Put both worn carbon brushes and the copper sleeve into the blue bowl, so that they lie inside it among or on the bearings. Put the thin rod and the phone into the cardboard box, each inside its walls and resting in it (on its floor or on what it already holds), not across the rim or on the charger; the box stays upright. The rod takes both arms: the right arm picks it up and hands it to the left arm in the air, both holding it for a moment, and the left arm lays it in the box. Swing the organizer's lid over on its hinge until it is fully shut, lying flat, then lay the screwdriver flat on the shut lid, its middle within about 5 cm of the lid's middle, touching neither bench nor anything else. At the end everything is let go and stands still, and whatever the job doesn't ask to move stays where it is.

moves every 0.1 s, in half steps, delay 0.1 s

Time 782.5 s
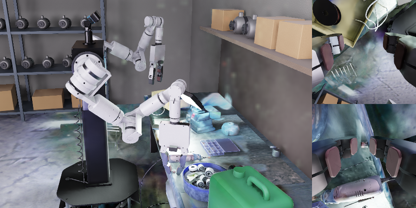C519 R526723609500600499403501526037e468662636 L499661825493600496447493415102e467618848

R500502500500500500482
R498502502
R500502500
hold
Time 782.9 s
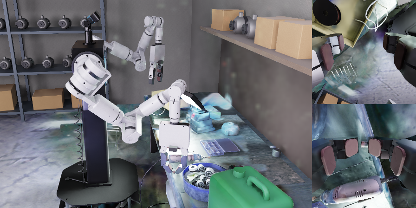C519 R526723609500600499403501526020e468662636 L499661825493600496447493415102e467618848

R500502500
hold
hold
hold
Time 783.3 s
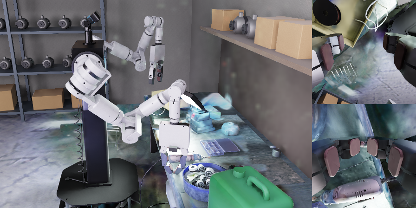C519 R526723609500600499403501526015e468662636 L499661825493600496447493415102e467618848

hold
hold
hold
hold
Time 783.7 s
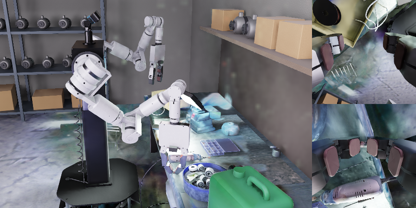C519 R526723609500600499403501526017e468662636 L499661825493600496447493415102e467618848

R500498500
R500492500
R500486500
R502470500
R502454500
R502428498
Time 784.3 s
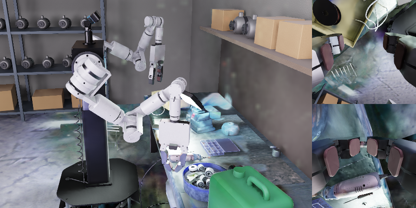C519 R525718610499600500403499526017e472659636 L499661825493600496447493415102e467618848

R502408498
R506402499
R506402499
R506442499
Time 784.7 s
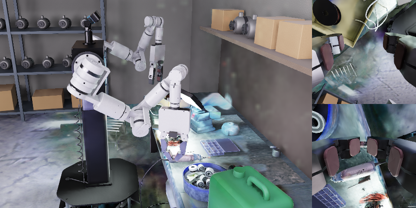C519 R525698610500600500403500526017e480652636 L499661825493600496447493415102e467618848

R506484499
hold
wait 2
R517500492500506498500e505498497
R566496475499520490500e516488486
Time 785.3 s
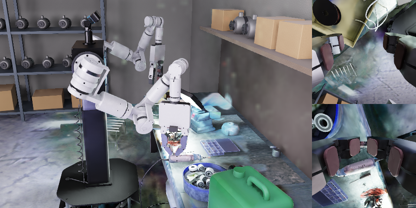C519 R527696609501600500404501527017e485648635 L499661825493600496447493415102e467618848

R619492459499536482500e530478476
R649488451499544478500e539470471
R652484454503546478500e539466469
R631482463505540481500e535468471
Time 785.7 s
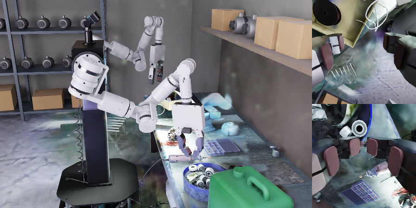C519 R556693599516599497418515556017e490643630 L499661825493600496447493415102e467618848

R582486476504524488500e521478481
R530494490503508496500e509490491
R506500499
hold
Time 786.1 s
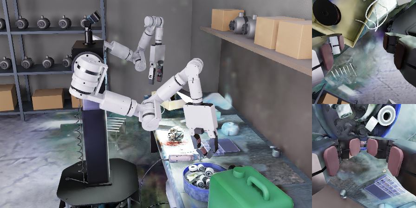C519 R567692597521598497426517565017e494640627 L499661825493600496447493415102e467618848

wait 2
R507506491500506500500e503500494
R528526472504520501500e509498477
R547546454508534503500e516494460
R553558445512542504500e521490451
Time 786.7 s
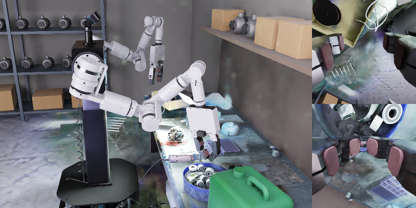C519 R573697591519598497436515575017e495640623 L499661825493600496447493415102e467618848

R546556450512538504500e517492452
R527540468508526503500e511496467
R508514485502510500500e504500488
R501502496
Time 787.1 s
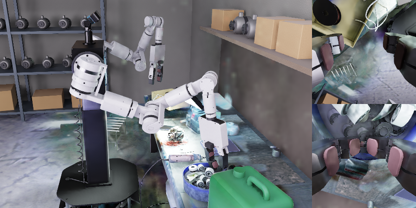C519 R579705584517599499452509587017e498638616 L499661825493600496447493415102e467618848

hold
hold
hold
R500500500500500500510
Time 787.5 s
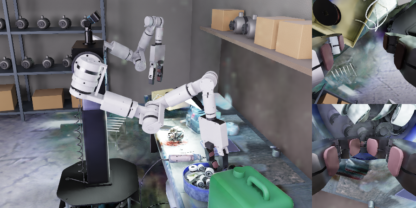C519 R579705584517598499452509587017e498638616 L499661825493600496447493415102e467618848

R500500500500500500510
hold
Re502482525
R499472506500500502500e514460528
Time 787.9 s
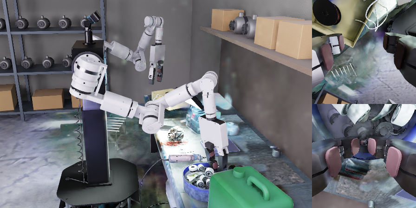C519 R579705583518598499452510587028e499636617 L499661825493600496447493415102e467618848

R501442518
R502456514500500502500
R501480520
R497492524
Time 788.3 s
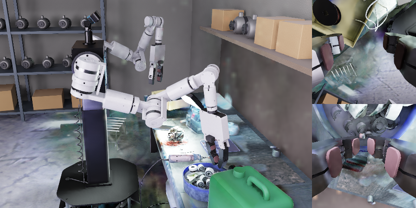C519 R579697588517599500452508587028e501631620 L499661825493600496447493415102e467618848

R497492524500500502500
R498490526e501480522
R500492516
R499498518500498502500
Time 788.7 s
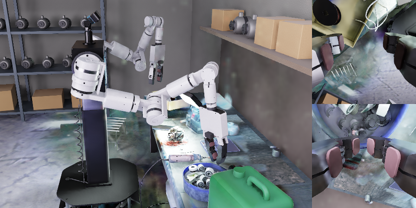C519 R579696593515599500451507587028e500629624 L499661825493600496447493415102e467618848

R497498522
R496496526
R498498526
R498498526500500502500
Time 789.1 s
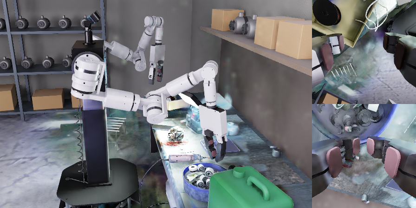C519 R578696599514599501451507587028e500628627 L499661825493600496447493415102e467618848

R497498522
R497498518
R499500510
R499500510
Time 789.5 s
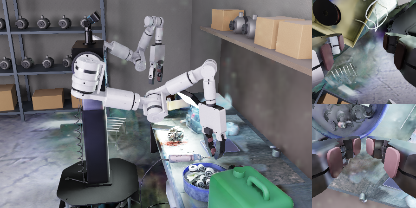C519 R578695603514599501451506587028e499628629 L499661825493600496447493415102e467618848

R498498512
R498498512498500502500
R498498512
R501498510
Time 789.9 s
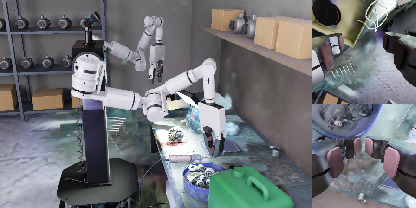C519 R578695606513599500451506587028e499627630 L499661825493600496447493415102e467618848

R499498508e500498500
R499498508e502500498
R499500506
R499500504
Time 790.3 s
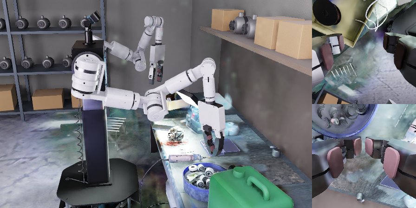C519 R578694608513599500451507587027e499627631 L499661825493600496447493415102e467618848

R499500504500500502500
R499498504
R499498504
hold
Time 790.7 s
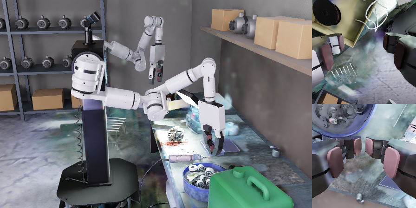C519 R577694609512599500451506587025e499627631 L499661825493600496447493415102e467618848

R500500502
R500498502
R500498502
R500498502
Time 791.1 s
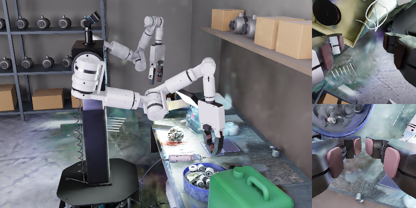C519 R577694610512599500451506587024e498627632 L499661825493600496447493415102e467618848

R500500502
R502500502
R502498502
R500498502
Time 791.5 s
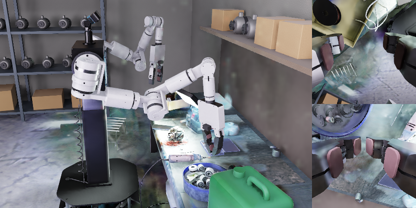C519 R577694611512599500451506587022e498627632 L499661825493600496447493415102e467618848

R500498502
R500500502
hold
hold
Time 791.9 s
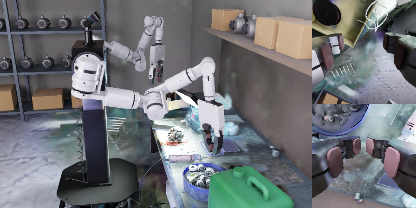C519 R577694612512599500451506587022e498627633 L499661825493600496447493415102e467618848

hold
hold
hold
hold
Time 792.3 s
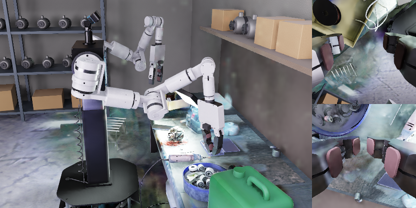C519 R577694612512599500451506587022e498627633 L499661825493600496447493415102e467618848

hold
hold
hold
hold
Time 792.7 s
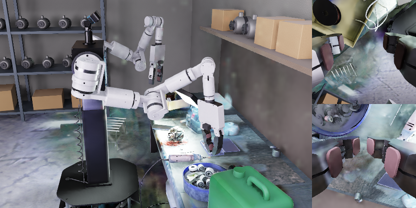C519 R577694612512599500451506587023e498627633 L499661825493600496447493415102e467618848

hold
hold
hold
hold
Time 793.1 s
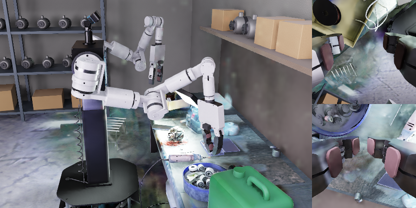C519 R577694612512599500451506587024e498627633 L499661825493600496447493415102e467618848

hold
hold
hold
hold
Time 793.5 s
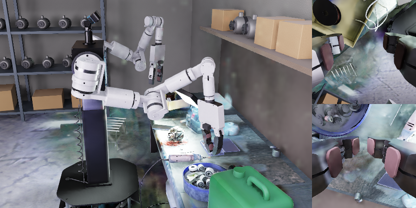C519 R577694612512599500451506587025e498627633 L499661825493600496447493415102e467618848

hold
hold
hold
hold
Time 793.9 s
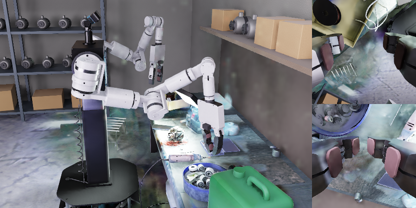C519 R577694612512599500451506587027e498627633 L499661825493600496447493415102e467618848

R498502502500498502500e503502492
R491506505500490502500e499508494
R483510504498482502500e493514503
R474518510497474504500e487520508
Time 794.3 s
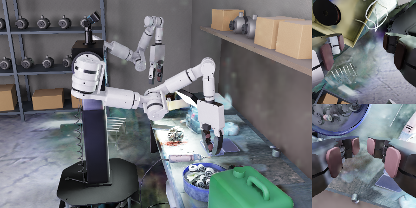C519 R575696612511599500445506583028e497629633 L499661825493600496447493415102e467618848

R469522516495466503500e484526510
R463526519495460503500e480532511
R456530522495456505500e476534513
R452530523495452505500e474534512
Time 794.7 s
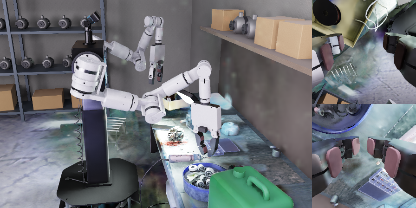C519 R568701616508600499422507563028e493634635 L499661825493600496447493415102e467618848

R450530525497450506500e472536512
R450530527497450506500e472536512
R447530529497448506500e470534514
R447528529499450506500e468534513
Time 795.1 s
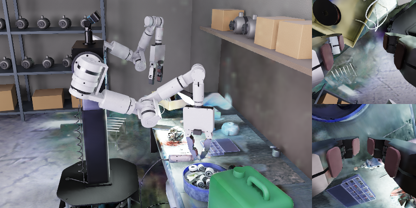C519 R557707622504600499404504528028e488642637 L499661825493600496447493415102e467618848

R452524527499452504500e470530512
R454522524499456504500e472528510
R459518520499464504500e475524508
R467514517500470502500e479518507
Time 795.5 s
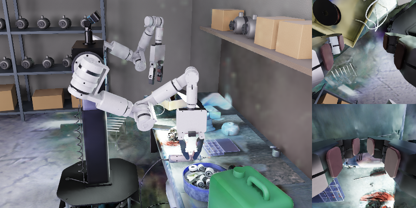C519 R548711627501600499400501495028e482647640 L499661825493600496447493415102e467618848

R476512515500476502500e485514506
R485508508500486502500e492506503
R494502501e498502502
hold
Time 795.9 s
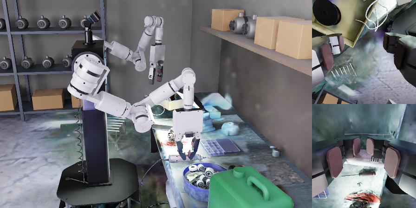C519 R544713629500600500401500483028e480649641 L499661825493600496447493415102e467618848

hold
hold
hold
hold
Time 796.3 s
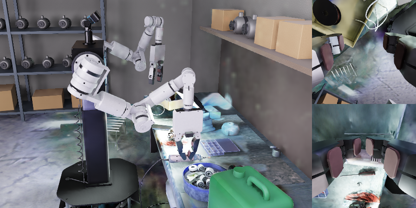C519 R544712629500600500401500483028e480649641 L499661825493600496447493415102e467618848

hold
hold
hold
hold
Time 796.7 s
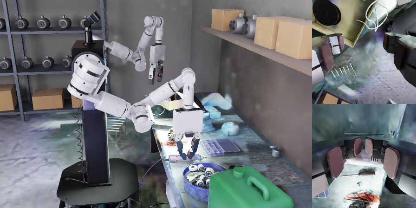C519 R544712629500600500401500483027e480649641 L499661825493600496447493415102e467618848

hold
hold
hold
hold
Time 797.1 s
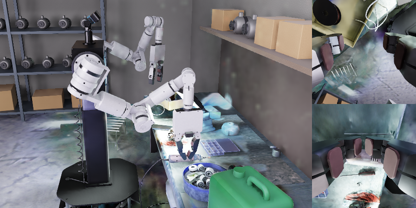C519 R544712629500600500401500483027e480649641 L499661825493600496447493415102e467618848

hold
hold
hold
hold
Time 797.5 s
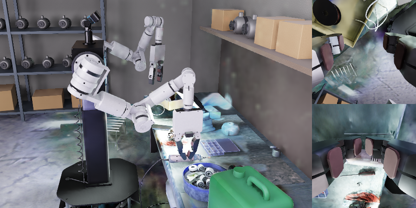C519 R544712629500600500401500483025e480649641 L499661825493600496447493415102e467618848

hold
hold
hold
hold
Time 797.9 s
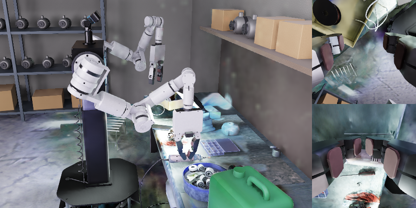C519 R544712629500600500401500483024e480649641 L499661825493600496447493415102e467618848

hold
hold
hold
hold
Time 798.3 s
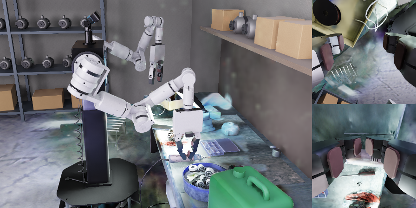C519 R544712629500600500401500483023e480649641 L499661825493600496447493415102e467618848

hold
hold
hold
hold
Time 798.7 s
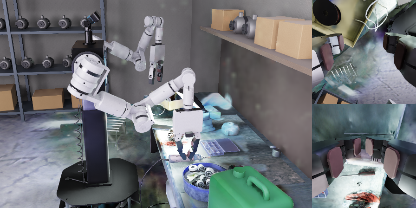C519 R544712629500600500401500483023e480649641 L499661825493600496447493415102e467618848

hold
hold
hold
hold
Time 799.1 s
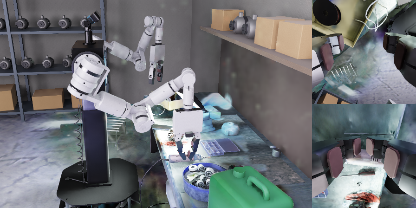C519 R544712629500600500401500483022e479649641 L499661825493600496447493415102e467618848

hold
hold
hold
hold
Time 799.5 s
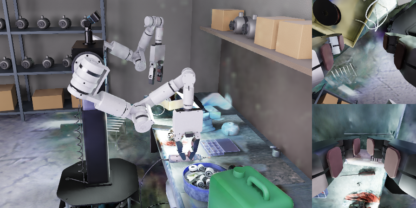C519 R544712629500600500401500483022e479649641 L499661825493600496447493415102e467618848

hold
hold
hold
hold
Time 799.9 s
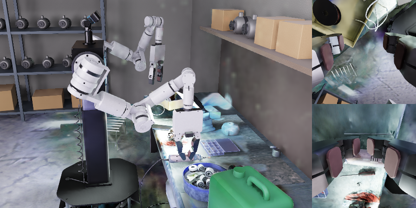C519 R544712629500600500401500483022e479649641 L499661825493600496447493415102e467618848

hold
hold
hold
hold
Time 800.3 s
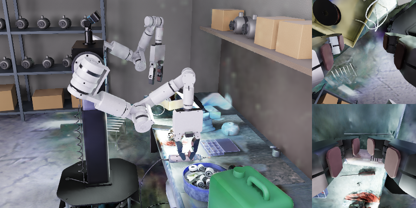C519 R544712629500600500401500483024e479649641 L499661825493600496447493415102e467618848

hold
hold
hold
hold
